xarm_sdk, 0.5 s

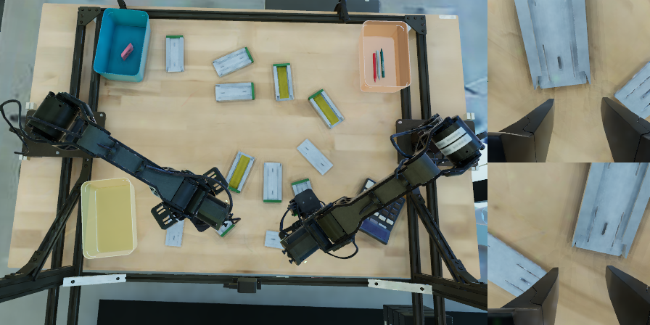R -231 -164 41, 1 1 -100, 50 -87 0, 33. L -172 141 40, 0 0 -100, -58 81 0, 34. Camera -246 18 1004, 18 0 -98, 2 -100 1
right.set_servo_cartesian([-230.9, -163.6, 40.9, -179.9, -0.5, 29.9])
right.set_gripper_position(357)
left.set_servo_cartesian([-172.0, 141.1, 39.8, -179.8, 0.1, -144.2])
left.set_gripper_position(365)

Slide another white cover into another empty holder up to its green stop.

right.set_servo_cartesian([-272.4, -138.3, 39.9, -180.6, -0.9, 78.2])
right.set_gripper_position(555)
left.set_servo_cartesian([-196.7, 185.2, 38.2, -179.8, 0.3, -180.3])
left.set_gripper_position(551)
